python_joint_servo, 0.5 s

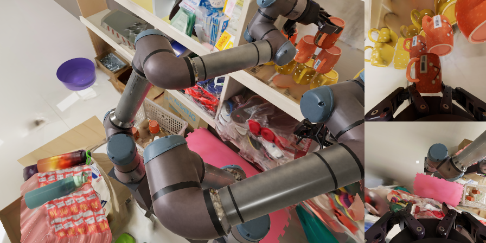R joints 45 -125 105 -70 -90 -45, 253 -344 1077, 0 0 -100, -1 100 0, 88. L joints 48 -60 58 -156 -107 8, 691 -264 1246, 47 -81 -35, 87 50 1, 65. Camera -248 -144 1723, 49 28 -82, 49 -87 0
right.servo_j([0.789, -2.178, 1.836, -1.216, -1.573, -0.781])
right.gripper.move(0.088)
left.servo_j([0.844, -1.047, 1.008, -2.723, -1.869, 0.132])
left.gripper.move(0.065)

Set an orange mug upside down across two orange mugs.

left.servo_j([0.843, -1.048, 1.017, -2.732, -1.868, 0.131])
left.gripper.move(0.024)
